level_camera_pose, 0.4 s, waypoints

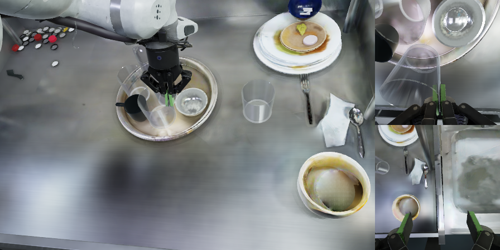R 401 317 297, 6 87 48, 99 0 -12, 87. L -146 588 528, -8 98 -20, 99 6 -11, 5. Camera 721, -13 79 59, 99 17 0
R600579324506587548599500488087 L463647382492598480599506489005

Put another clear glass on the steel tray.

L463647381491598480599506488000
